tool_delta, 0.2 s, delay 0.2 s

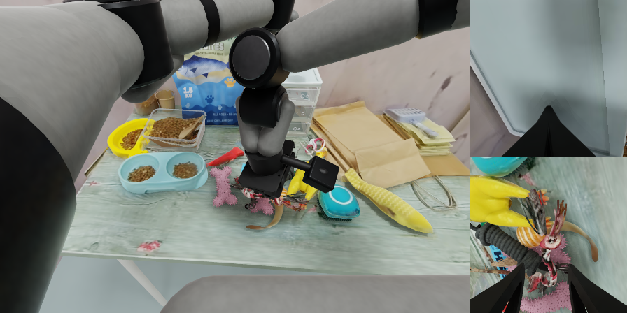R 75 368 276, 25 96 14, -42 24 -87, 40. L 90 285 611, 2 90 43, -31 42 -85, 0. Base. Camera 478, 0 72 70, 100 0 0

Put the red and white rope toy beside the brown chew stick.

R502500524502508507502 L502503504499501500500 B500500500
